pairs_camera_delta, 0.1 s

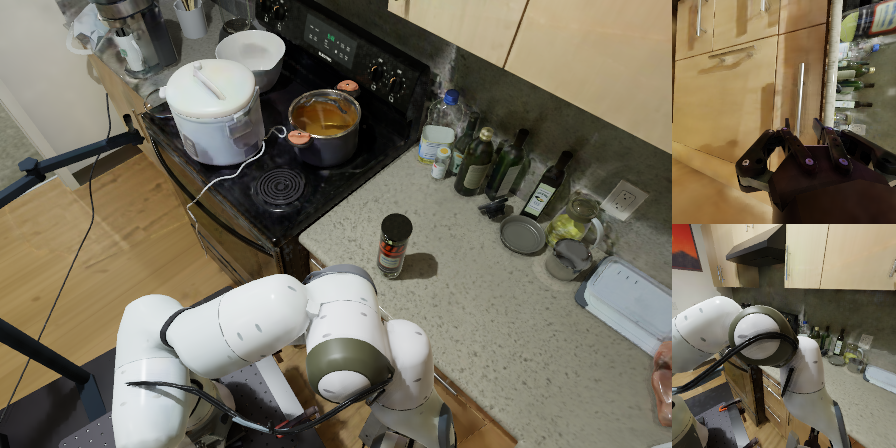R 225 421 1096, 39 -46 79, 24 -78 -57, 46. Camera 1528, 0 -57 -82

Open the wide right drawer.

position x=+10 y=+0 z=+6 rotation rx=+3.3 ry=+0.6 rz=+2.1 grip=+1
